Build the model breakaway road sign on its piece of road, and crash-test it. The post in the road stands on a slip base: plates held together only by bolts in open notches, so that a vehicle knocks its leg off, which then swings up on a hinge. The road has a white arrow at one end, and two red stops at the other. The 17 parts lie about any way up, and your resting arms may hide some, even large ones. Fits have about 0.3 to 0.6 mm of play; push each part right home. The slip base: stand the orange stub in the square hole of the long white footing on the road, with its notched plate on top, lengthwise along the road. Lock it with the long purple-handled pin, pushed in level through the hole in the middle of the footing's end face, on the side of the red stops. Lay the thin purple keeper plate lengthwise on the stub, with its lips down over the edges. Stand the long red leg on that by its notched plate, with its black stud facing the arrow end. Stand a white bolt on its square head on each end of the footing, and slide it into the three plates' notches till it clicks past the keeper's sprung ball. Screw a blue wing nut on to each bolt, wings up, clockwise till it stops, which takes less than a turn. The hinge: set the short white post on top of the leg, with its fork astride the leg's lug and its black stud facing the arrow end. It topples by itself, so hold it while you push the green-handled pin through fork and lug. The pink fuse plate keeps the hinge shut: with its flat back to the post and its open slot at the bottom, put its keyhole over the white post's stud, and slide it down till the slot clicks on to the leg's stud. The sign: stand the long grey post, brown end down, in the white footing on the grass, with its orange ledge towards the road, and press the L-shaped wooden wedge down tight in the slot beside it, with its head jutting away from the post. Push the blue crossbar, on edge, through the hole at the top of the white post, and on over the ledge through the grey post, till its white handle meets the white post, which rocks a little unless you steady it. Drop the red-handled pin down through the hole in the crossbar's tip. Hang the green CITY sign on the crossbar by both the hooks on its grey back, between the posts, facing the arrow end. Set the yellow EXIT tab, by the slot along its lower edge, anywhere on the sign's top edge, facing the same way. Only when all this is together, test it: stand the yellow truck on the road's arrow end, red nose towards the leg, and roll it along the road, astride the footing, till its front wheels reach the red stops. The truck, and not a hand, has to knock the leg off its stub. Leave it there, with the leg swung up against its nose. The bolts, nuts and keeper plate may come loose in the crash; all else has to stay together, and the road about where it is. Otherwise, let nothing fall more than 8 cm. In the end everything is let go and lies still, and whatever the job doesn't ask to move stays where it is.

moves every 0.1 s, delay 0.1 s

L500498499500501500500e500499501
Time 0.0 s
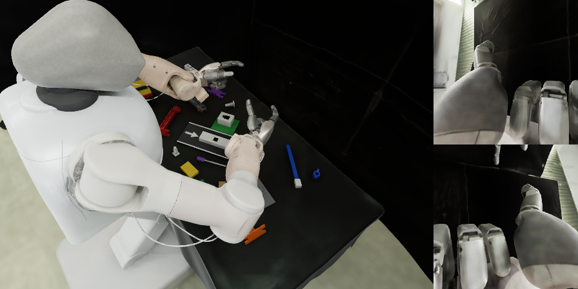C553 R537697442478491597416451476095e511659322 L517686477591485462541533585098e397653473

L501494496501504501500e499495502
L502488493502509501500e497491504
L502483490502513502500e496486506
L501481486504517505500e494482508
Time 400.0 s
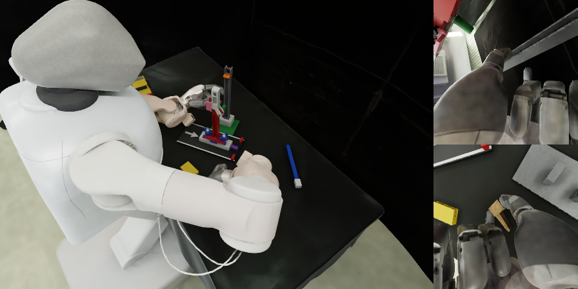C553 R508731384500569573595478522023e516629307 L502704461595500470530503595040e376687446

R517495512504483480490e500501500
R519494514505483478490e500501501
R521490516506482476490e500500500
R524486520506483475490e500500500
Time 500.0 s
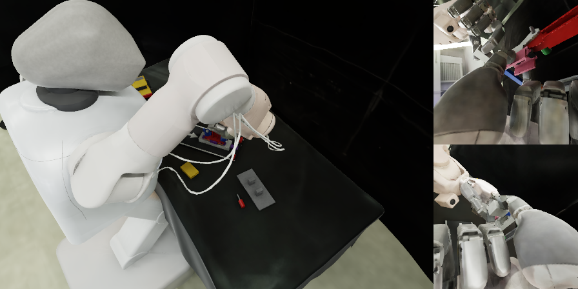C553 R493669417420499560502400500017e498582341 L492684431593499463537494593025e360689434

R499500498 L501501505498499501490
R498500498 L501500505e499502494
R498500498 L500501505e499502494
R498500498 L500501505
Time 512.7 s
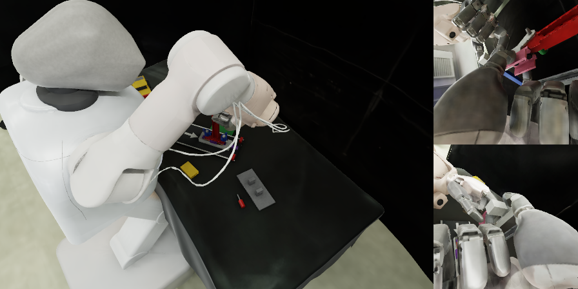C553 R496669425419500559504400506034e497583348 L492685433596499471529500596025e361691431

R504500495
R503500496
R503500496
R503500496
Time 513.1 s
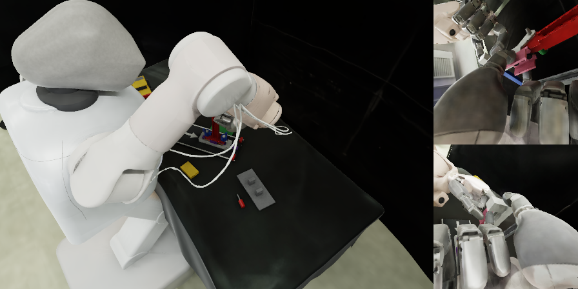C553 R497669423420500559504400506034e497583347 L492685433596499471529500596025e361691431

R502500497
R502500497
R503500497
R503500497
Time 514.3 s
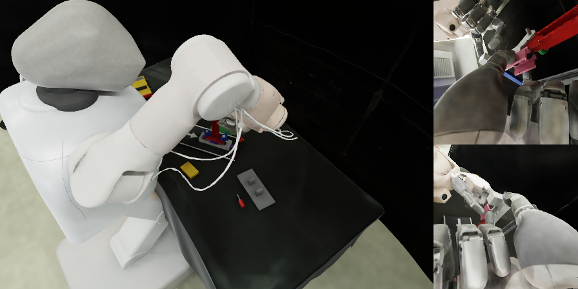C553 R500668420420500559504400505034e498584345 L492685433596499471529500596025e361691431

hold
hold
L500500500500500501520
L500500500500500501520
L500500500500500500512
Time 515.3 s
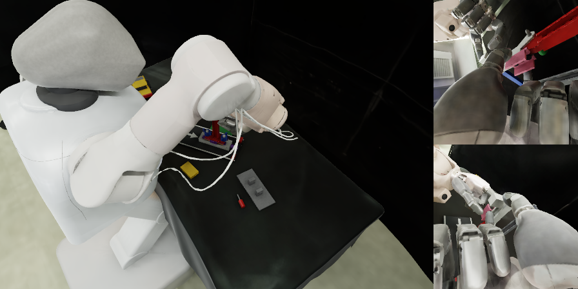C553 R500668420419500559504400506034e498584345 L492686433596500471529501596039e360690432

L495500502
L495500502
L496500502e494501491
L496500502e495502488
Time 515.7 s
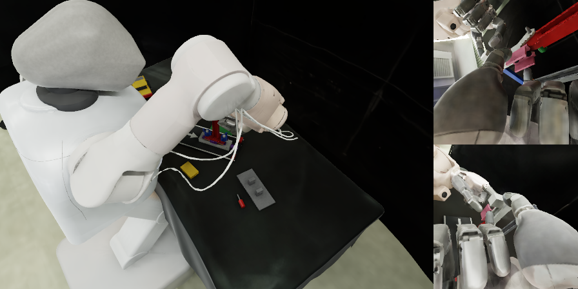C553 R500668420419500559504400506034e498584345 L490686434596500471529501596039e359690432

L496500501
L498500501
L498500501
L497499501
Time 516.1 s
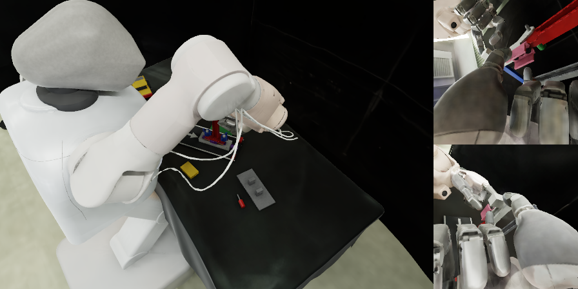C553 R500668420419500559504400506034e498584345 L489686434596500471529501596039e357690429

L496500501
L496500501e496500493
L497500501e496501492
L497500501
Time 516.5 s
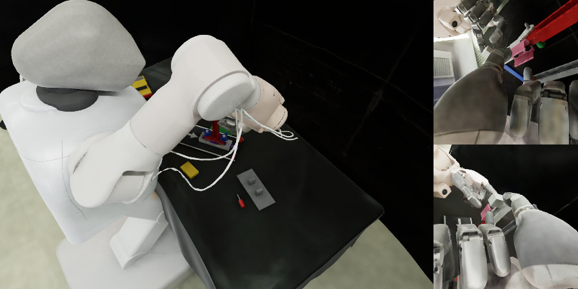C553 R500668420419500559504400506034e498584345 L487686435596500471529501596039e355690428

L497499501
L497500501
L496500501
L497500501
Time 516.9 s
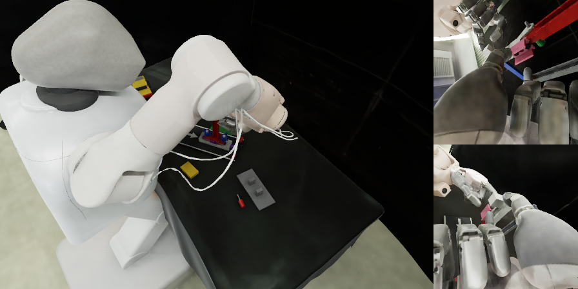C553 R500668420419500559504400506034e498584345 L486686435596500471529501596039e354689427

hold
hold
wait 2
Le501496515
Le503491529
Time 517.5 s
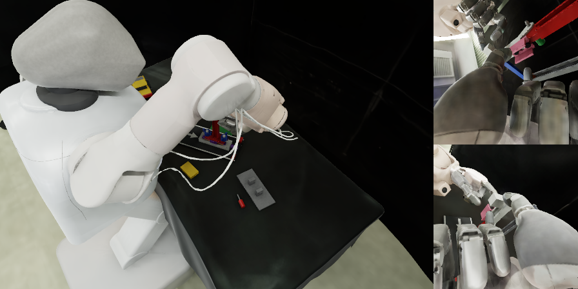C553 R500668420419500559504400506034e498584345 L485686435596500471529501596039e354689429

Le505489533
Le507487534
Le507488530
L499502502
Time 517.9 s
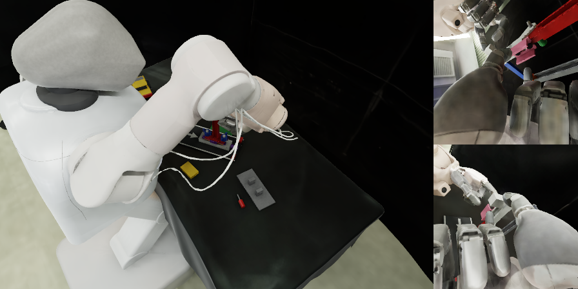C553 R500668420419500559504400506034e498584345 L486685435595499470530501595039e355686438

L499502502
L499502502
hold
hold
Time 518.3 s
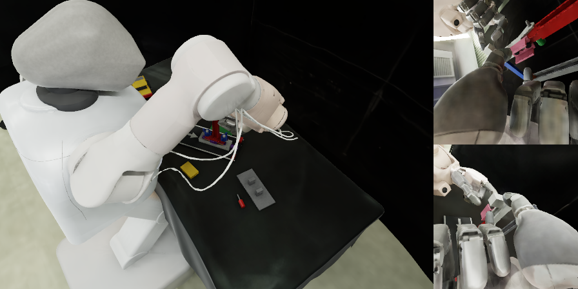C553 R500668420419500559504400506034e498584345 L485685435596500471529501596039e356684442

hold
hold
hold
hold
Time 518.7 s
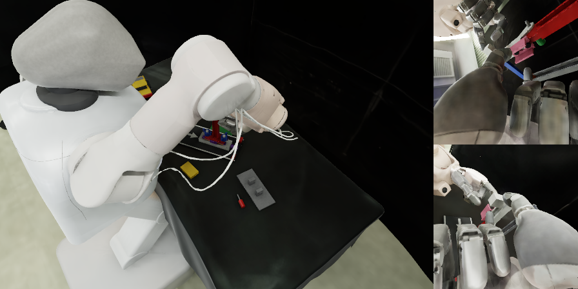C553 R500668420419500559504400506034e498584345 L485686436596500471529501596039e356684443

hold
R498504495 L503500498
R496508491 L507500497
R496509491 L507499497e503510483
R495508494 L506499497e500511478
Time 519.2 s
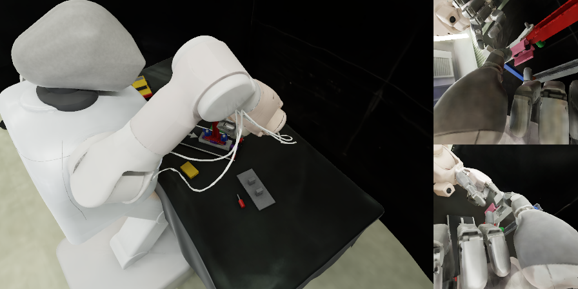C553 R499671417419500559504400506034e499584344 L487686435596500471529501596039e358685442

R494506496 L505501497
R494506496 L504500497
R494506497 L504500497e501507485
R495505497 L504500497e500508481
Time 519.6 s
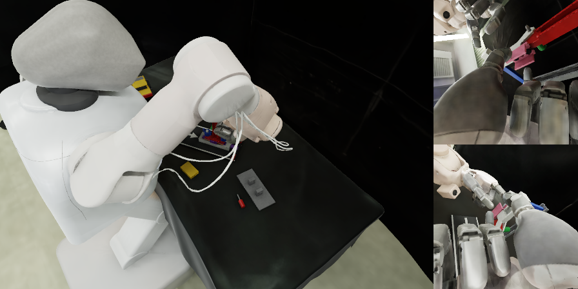C553 R497673415419500559504400506034e499584344 L489686434596500471529501596039e358688436

R497503498 L502500498
Re501501498 Le500500501
R498501501 L501500499
R498501501e500500500 Le501499503
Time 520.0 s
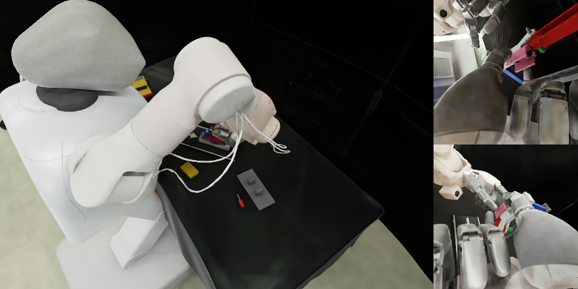C553 R495675415419500559504400506034e499584344 L490686433596500471529501596039e359690433

R497502502 L501499499
R495502502 L502500499
R497501501e499500500 L502500499e502500503
R498501501 L502499499
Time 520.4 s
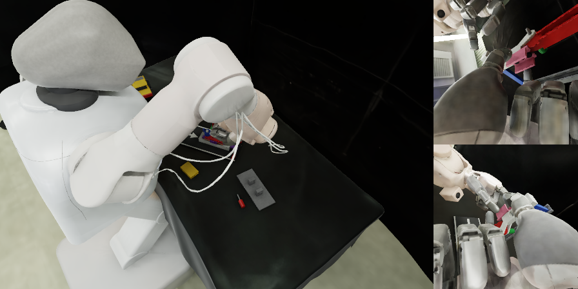C553 R494675415419500559504400506034e499584344 L490686433596500471529501596039e359690433

R496501501 L502500499
R498501501e499500501 Le501500502
R498501501
R497501501 L501499500
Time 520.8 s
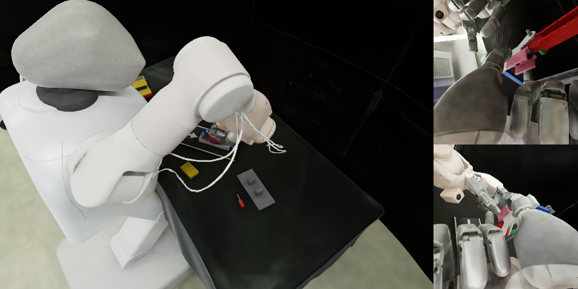C553 R493675415419500559504400506034e499584345 L491686433596500471529501596039e360690434

R498501501 L501500499
Re500500500 Le501500502
R500500502 L500500498
Re500500501 Le501498506
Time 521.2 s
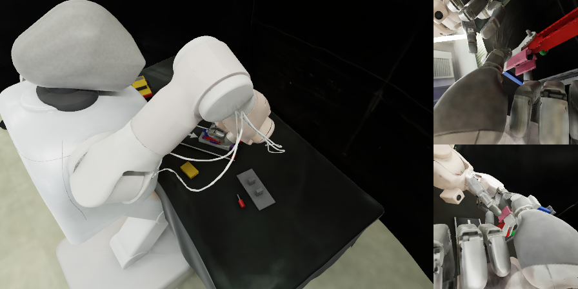C553 R492676415419500559504400506034e499584345 L491686432596500471529501596039e361689434

R500500502 L500500498
Re500500501 Le501497508
R501500501 L500499498
Re500501500 L500499499e501497507
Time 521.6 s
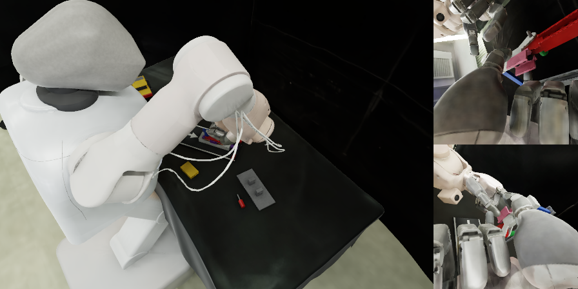C553 R492676416419500559504400506034e499584345 L491686432596500471529501596039e361689437

R500500502 L499500499
R501500503 L499500499
Re500501501 Le501498506
L500500498
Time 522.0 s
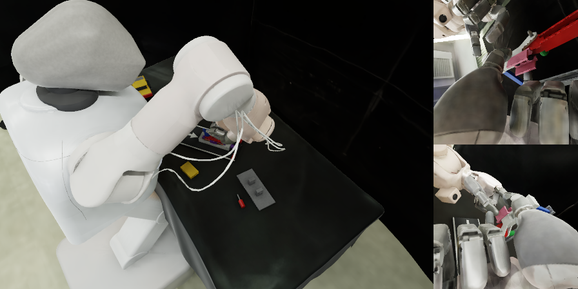C553 R492676417419500559504400506034e499585345 L491686431596500471529501596039e361688438

R501500502
R501500503
R501500502
R501500502
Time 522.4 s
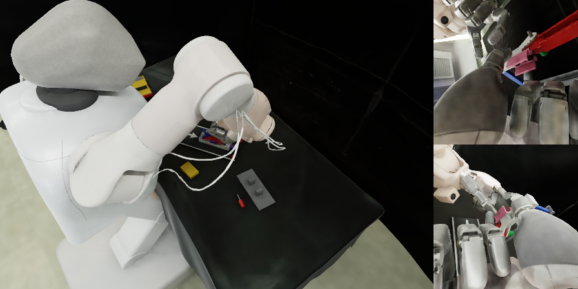C553 R493676417419500559504400506034e499585346 L491686431596500471529501596039e361687439

R501500503
R501500503
hold
hold
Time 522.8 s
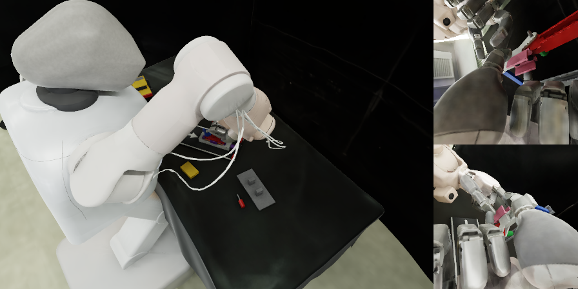C553 R493676418419500559504400506034e499585346 L491686431596500471529501596039e362687439

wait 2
R501500501 L500500501
R501500502 L501500502
R501500502 L501500503e497506485
R501500502 L501500503e496507480
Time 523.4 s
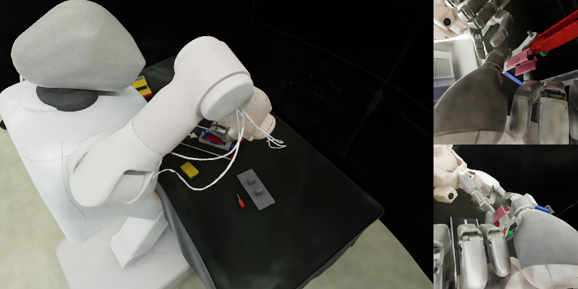C553 R493676419419500559504400506034e499585346 L491685432596500471529501596039e362688439

R501500502 L501501502
L501501503
R499500499 L500501503
R498500497 L498500503e495504486
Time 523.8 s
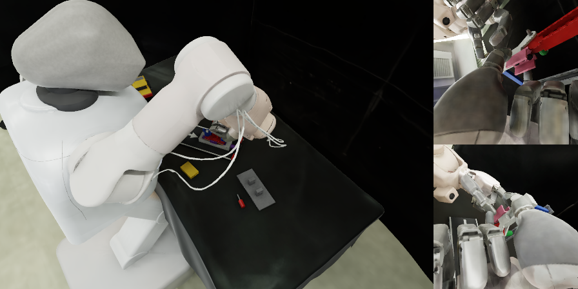C553 R493676419419500559504400506034e499585347 L491686433596500471529501596039e360689434

R499500496 L496500503e493504484
R500500495 L495501502
R500500495 L495500502
R500500496 L495500502
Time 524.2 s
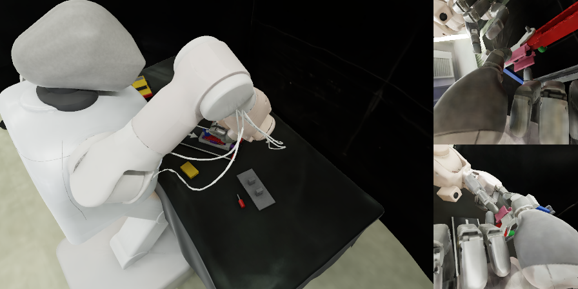C553 R493676417419500559504400506034e499585346 L490686434596500471529501596039e359690430

R500499497 L496500502e495501491
R500499498 L497500501e496502489
R500499498 L497501500
R500499497 L497500501
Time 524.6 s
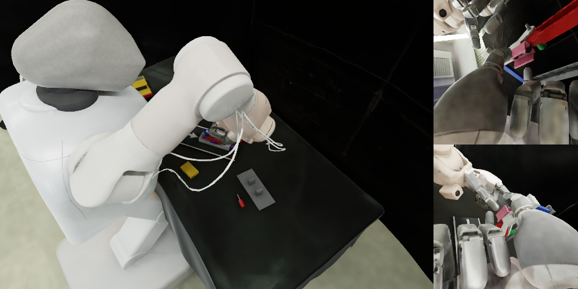C553 R493676416419501559504400506034e499585345 L488686434596500471529501596039e357690428

R500500497 L497500502
R501500497 L497500502
R501499497 L497500501
R500499497 L496501501e496500494
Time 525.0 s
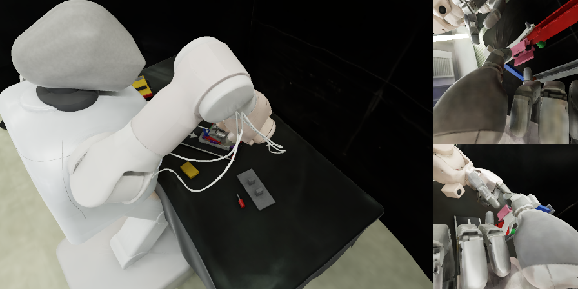C553 R493676415419501559504400506034e499584345 L487685435596500471529501596039e355690428

R500499497 L496501502e496500493
R501499497 L497500501
R501500497 L497500501
L498500501
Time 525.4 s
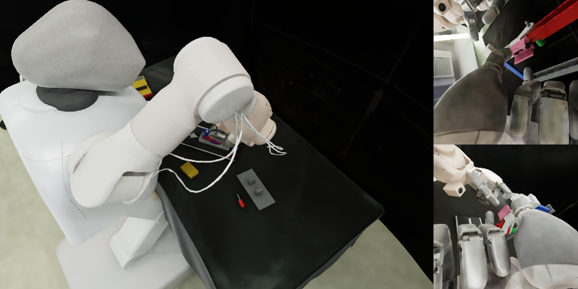C553 R493676414419501559504400506034e499584344 L486686435596500471529501596039e354689427

hold
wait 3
R500500501501502500500e501500498
R499503505501508499500e502500493
R499507508500514499500e504500488
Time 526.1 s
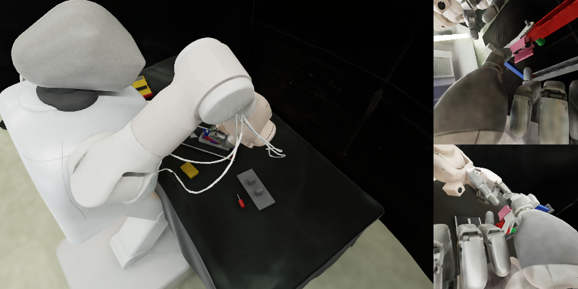C553 R493676414421500562504400505034e500584342 L485686436596500471529501596039e354689427

R498509508499518498500e506501483
R497511506498520497500e506501480
R495511501496520497500e506502479
R493510496495518496500e505502479
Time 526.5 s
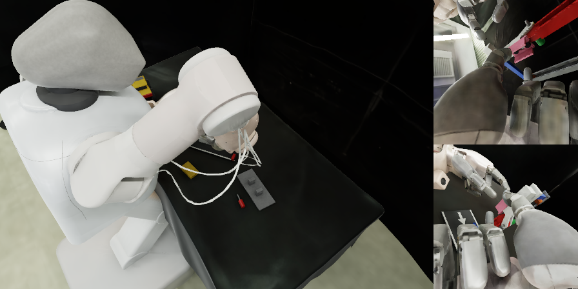C553 R492681416441505580502400507034e502584336 L485686436596500471529501596039e354689427

R492509493495514495500e504502482
R493506493496510496500e503503486
R496503495497505498500e502502491
R499501498e501501496
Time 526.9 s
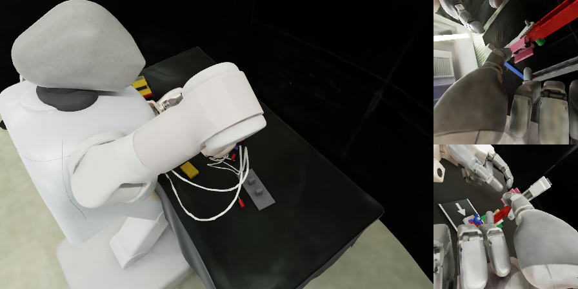C553 R489684414457513589498401514035e503585329 L485686436596500471529501596039e354689427

hold
hold
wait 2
R507509502498504498500e502504506
R523530506492511495500e507513521
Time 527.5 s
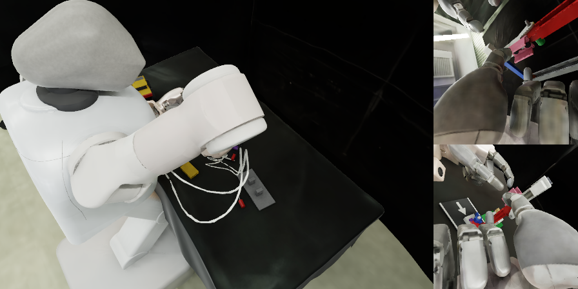C553 R490685414459515590497401515035e504587330 L485686436596500471529501596039e354689427

R536553508486518492500e511524537
R536564505483519490500e511532544
R524560500483515492500e508533540
R511539498489509495500e504523525
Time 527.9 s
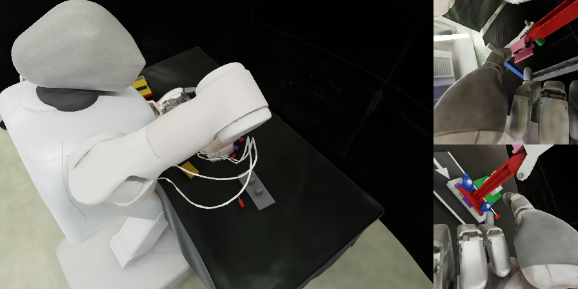C553 R504707416485537592492407537035e507595342 L485686436596500471529501596039e354689427

R502516499496503498500e501510510
R500502500
hold
hold
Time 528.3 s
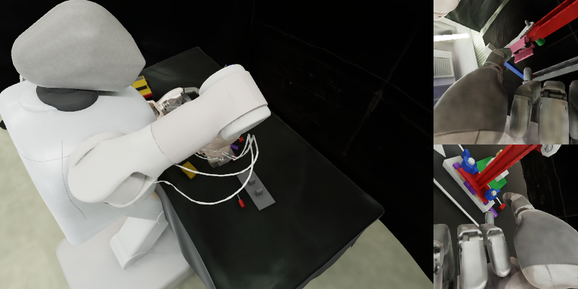C553 R505713416491544589492410543035e508601348 L485686436596500471529501596039e354689427

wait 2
R502503505
R504505510
R505506512
R503504507
R502503506
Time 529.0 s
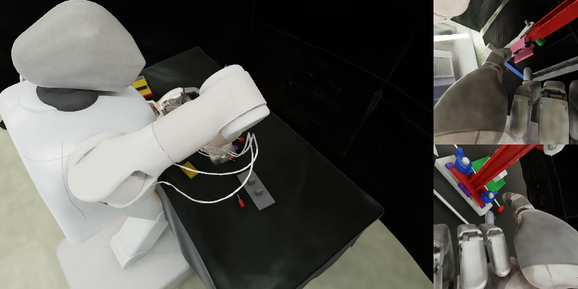C553 R507715419491544590492410543035e508603350 L485686436596500471529501596039e354689427

R503504508
R503505508
R503504508
R503503507
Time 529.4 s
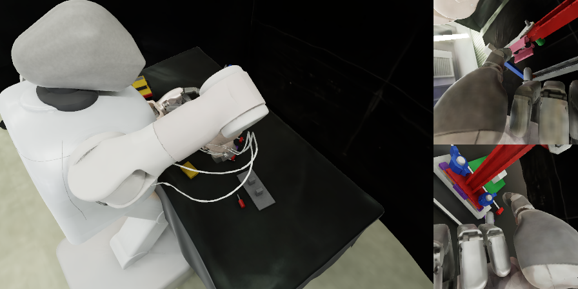C553 R508717423491544590492410543035e508605352 L485686436596500471529501596039e354689427

R503503506
R502504505
R502503505
R502502505
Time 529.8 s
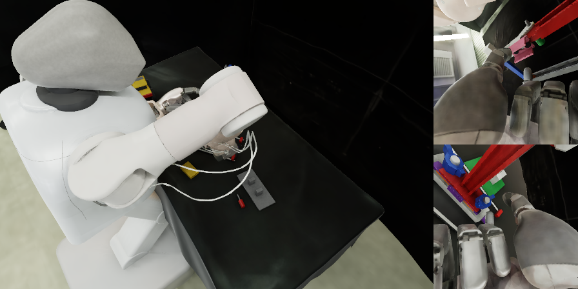C553 R510718425491544590492410543035e508606354 L485686436596500471529501596039e354689427

R501502504
R500502502
R501502502
R501502503
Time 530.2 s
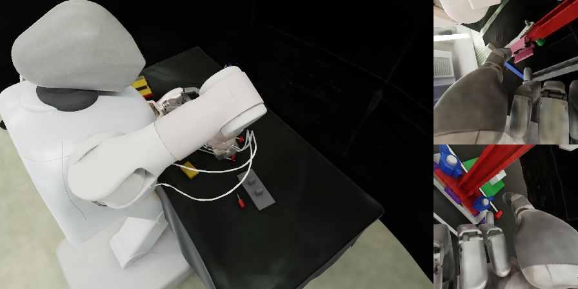C553 R510719427491544590492410543035e508607355 L485686436596500471529501596039e354689427

R501502503
R501502503
R501501503
hold
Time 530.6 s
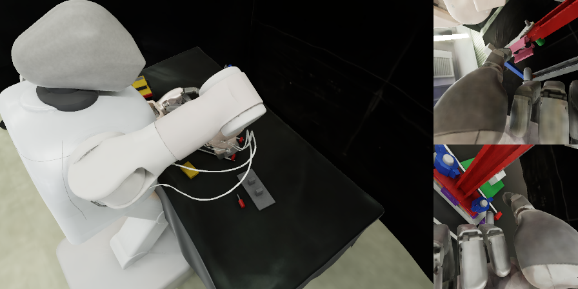C553 R511719428491544590492410543035e508608356 L485686436596500471529501596039e354689427

R499501501
R497501501
R497500501
R497500501
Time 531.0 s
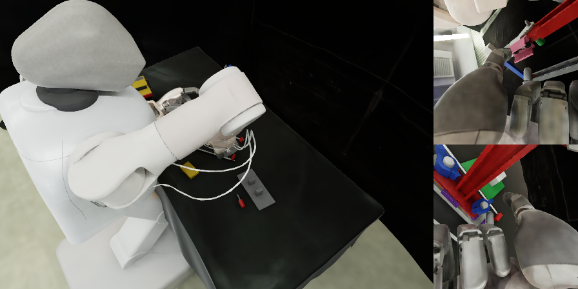C553 R510719429491544590492410543035e508608357 L485686436596500471529501596039e354689427

R497500501
R497500501
R497500501
R497500501
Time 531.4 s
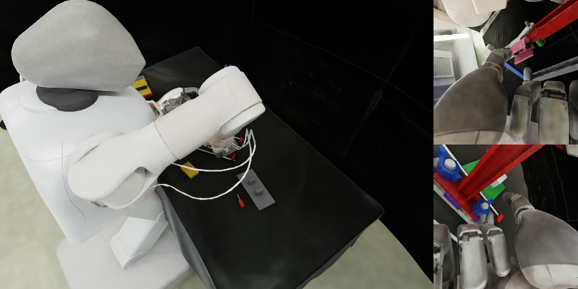C553 R509719429491544590492410543035e507608357 L485686436596500471529501596039e354689427

Re503503496
Re503503496
hold
hold
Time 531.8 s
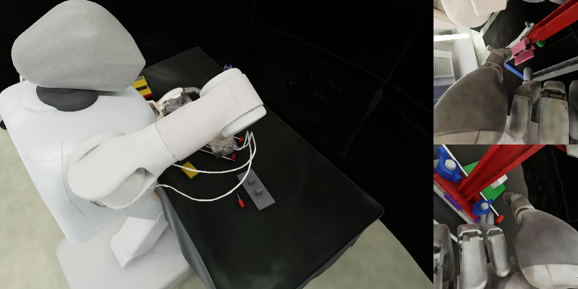C553 R509719430491544589492410543035e508609356 L485686436596500471529501596039e354689427

hold
R501499497
R502499495
R499497493
R496496492
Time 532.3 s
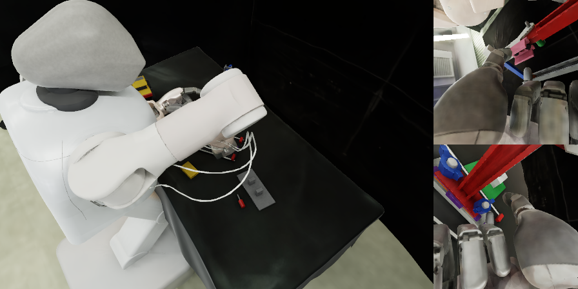C553 R508719428491544589492410543035e508608355 L485686436596500471529501596039e354689427

R497497494
R496498497
R494498498
R493498499
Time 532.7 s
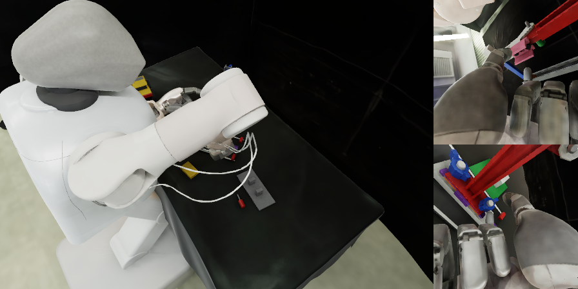C553 R506718426491544589492410543035e508607354 L485686436596500471529501596039e354689427

R495499499
R496500499
R496500500
R496500500
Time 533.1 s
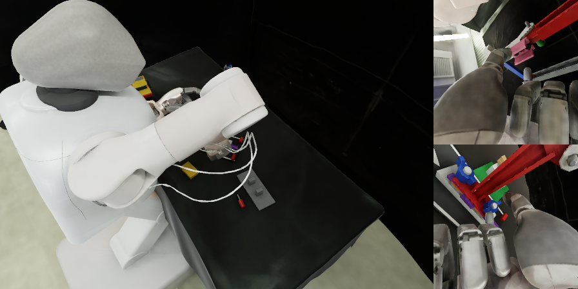C553 R504718425491544590492410543035e508607354 L485686436596500471529501596039e354689427

R497500500
R497500500
R497500501
R497500501
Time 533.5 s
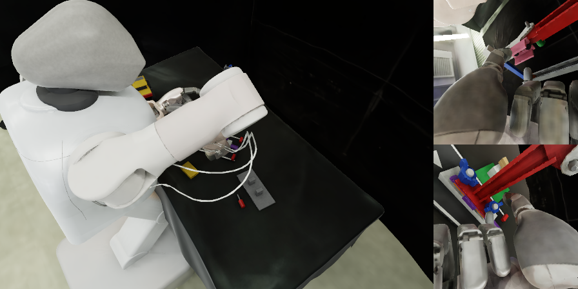C553 R503718425491544590491410543035e508607354 L485686436596500471529501596039e354689427

R497500500
R497500500
R499501500
R501501500
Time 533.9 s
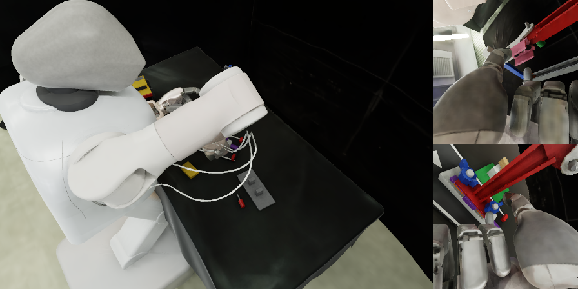C553 R502717426492544590491410543035e508607355 L485686436596500471529501596039e354689427

R502500500
R502499499
R503499498
R503499498
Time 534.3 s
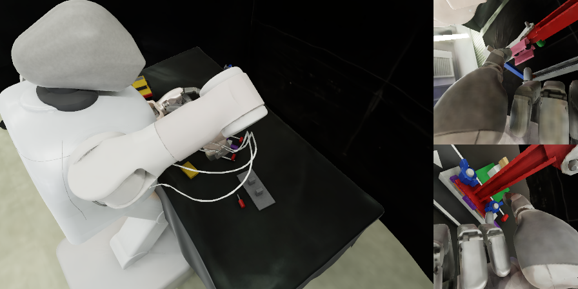C553 R503718425491544589492410543035e508607354 L485686436596500471529501596039e354689427

R503499499
R504499499
R504498498
R504498498
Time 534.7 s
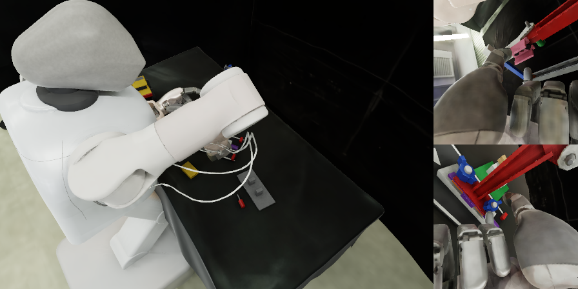C553 R504717425491544589492410543035e508606354 L485686436596500471529501596039e354689427

R502499499
hold
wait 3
L494498501e495495509
L483495505500501499500e486483527
